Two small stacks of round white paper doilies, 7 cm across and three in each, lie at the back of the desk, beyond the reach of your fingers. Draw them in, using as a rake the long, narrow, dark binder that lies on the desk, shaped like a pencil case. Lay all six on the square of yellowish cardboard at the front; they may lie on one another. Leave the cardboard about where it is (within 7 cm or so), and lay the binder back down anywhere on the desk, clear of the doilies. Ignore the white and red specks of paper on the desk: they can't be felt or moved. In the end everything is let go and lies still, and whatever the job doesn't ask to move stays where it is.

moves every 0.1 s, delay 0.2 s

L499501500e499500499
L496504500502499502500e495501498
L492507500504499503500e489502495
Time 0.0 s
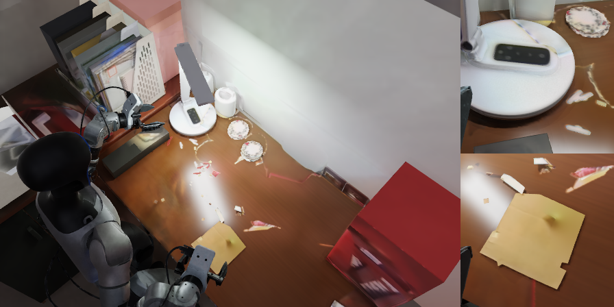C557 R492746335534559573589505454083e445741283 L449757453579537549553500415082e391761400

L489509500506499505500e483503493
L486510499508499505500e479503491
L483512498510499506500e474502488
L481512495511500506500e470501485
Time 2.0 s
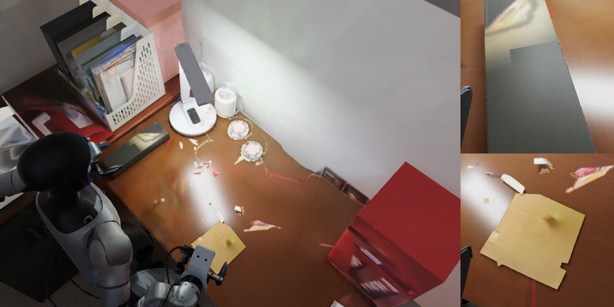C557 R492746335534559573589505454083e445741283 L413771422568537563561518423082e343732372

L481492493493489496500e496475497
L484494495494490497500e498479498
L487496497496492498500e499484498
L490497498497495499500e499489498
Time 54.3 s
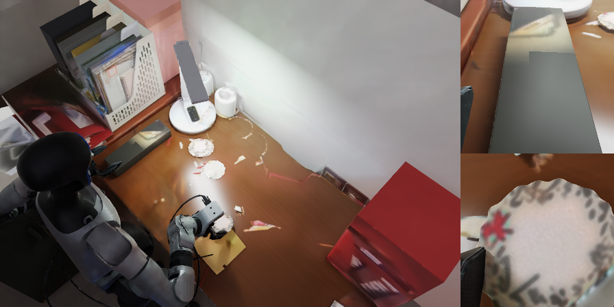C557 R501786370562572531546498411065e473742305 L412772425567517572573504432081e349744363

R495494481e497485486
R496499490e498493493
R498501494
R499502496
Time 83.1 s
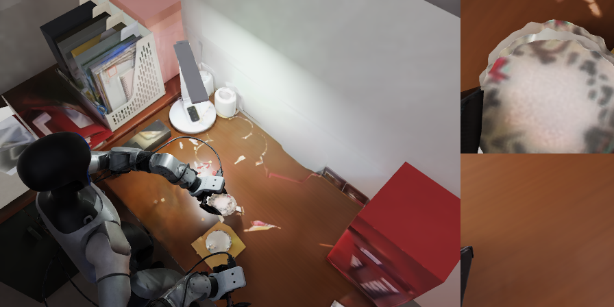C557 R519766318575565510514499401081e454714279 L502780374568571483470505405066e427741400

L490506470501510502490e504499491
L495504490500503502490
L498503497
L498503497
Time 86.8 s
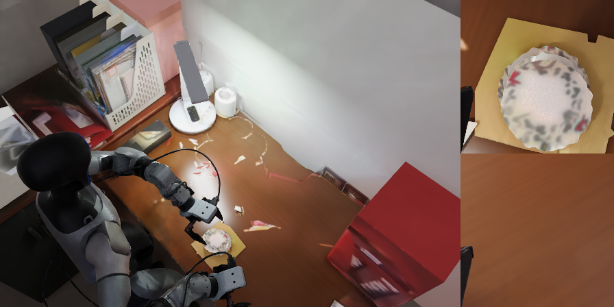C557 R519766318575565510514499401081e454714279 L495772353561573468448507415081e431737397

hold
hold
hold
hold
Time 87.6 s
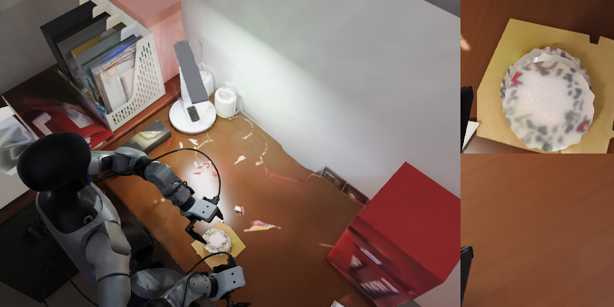C557 R519766318575565510514499401081e454714279 L495772354561573469448507415081e431737397

hold
hold
hold
hold
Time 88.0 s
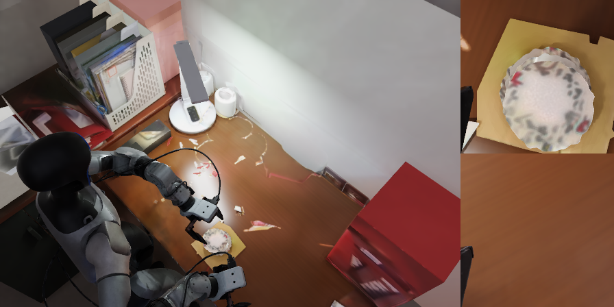C557 R519766318575565510514499401081e454714279 L495772354561573469448507415081e431737397

done
